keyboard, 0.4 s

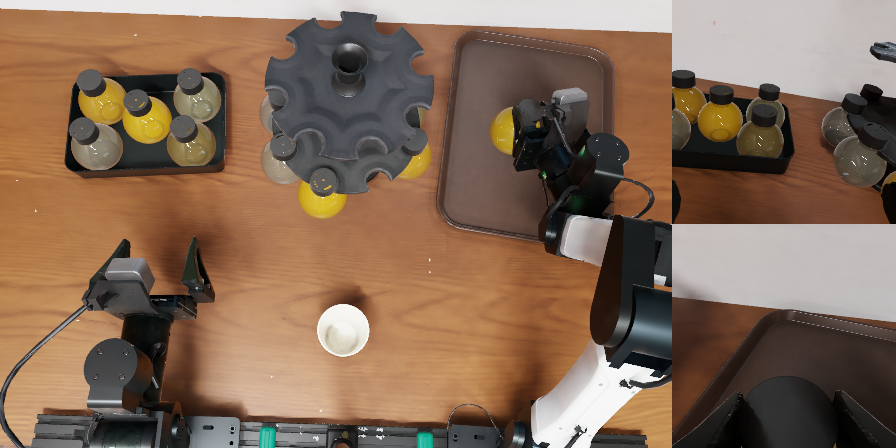R 321 781 462, -19 25 95, 98 4 19, 41. L -220 712 213, 3 8 100, 99 -16 -1, 93. Camera 905, 2 94 33, 100 -2 0

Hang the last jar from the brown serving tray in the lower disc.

R> a35 f2 s32 i1 q3 x6
